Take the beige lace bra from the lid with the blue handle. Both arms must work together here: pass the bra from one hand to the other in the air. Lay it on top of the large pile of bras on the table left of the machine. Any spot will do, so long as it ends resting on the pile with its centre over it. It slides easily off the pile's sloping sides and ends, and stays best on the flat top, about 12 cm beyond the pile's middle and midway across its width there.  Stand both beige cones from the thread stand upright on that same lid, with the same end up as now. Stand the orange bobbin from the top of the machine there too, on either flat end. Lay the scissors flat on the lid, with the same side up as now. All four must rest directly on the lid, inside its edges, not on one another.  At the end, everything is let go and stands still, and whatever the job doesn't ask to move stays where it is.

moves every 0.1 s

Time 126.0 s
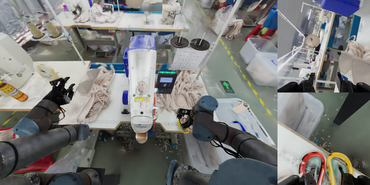C554 R579685310500600500413499451039 L398614356507518598519596481044

R500497501
R500498501500500500467
R500498501500500500469
R500496500500500500469
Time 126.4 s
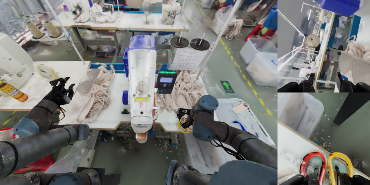C554 R579685310499600500413499451031 L398614356507518598519596481044

R500493500500500500469
R501481500
R501469500
R510455499500502500490
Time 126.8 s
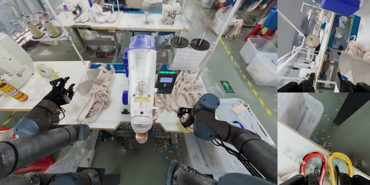C554 R579680310499600500413499451031 L398614356507518598519596481044

R519444499500503500490
R536440498500506500490
R551440497500508500490
R562441496500509500490
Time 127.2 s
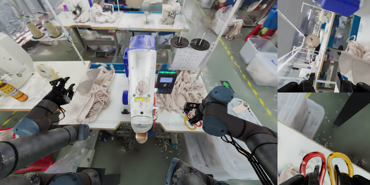C554 R586667310499600500411499455031 L398614356507518598519596481044

R570443495500510500490
R574444495500511500490
R557458495500509500490
R558458495500509500490
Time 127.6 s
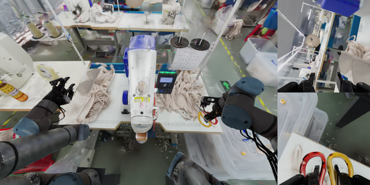C554 R602654309499600500407499462031 L398614356507518598519596481044

R559458495500509500490
R565454496500510500490
R566453496500510500490
R565455496500510500490
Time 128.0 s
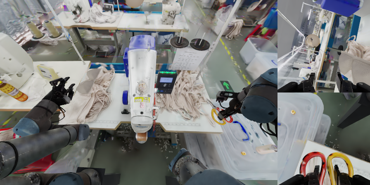C554 R617643309499600500405500470031 L398614356507518598519596481044

R556461496500508500490
R548467496500507500490
R534478497500505500490
R522487498500503500490
